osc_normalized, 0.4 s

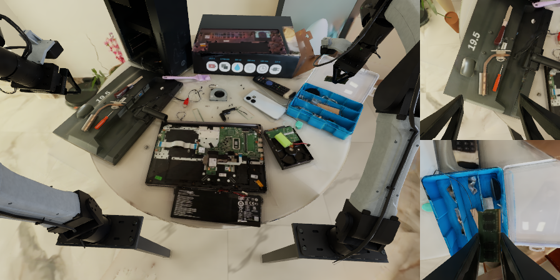R 474 -392 142, 16 2 -99, 75 -65 11, 28. L 323 433 209, 49 -4 -87, -8 -100 0, 71. Camera -77 -2 556, 57 5 -82, 5 -100 -3

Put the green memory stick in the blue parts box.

[-0.059, -0.266, -0.040, -0.064, 0.039, 0.078, 0.99, 0.000, 0.000, 0.000, 0.000, 0.000, 0.000, -0.44]
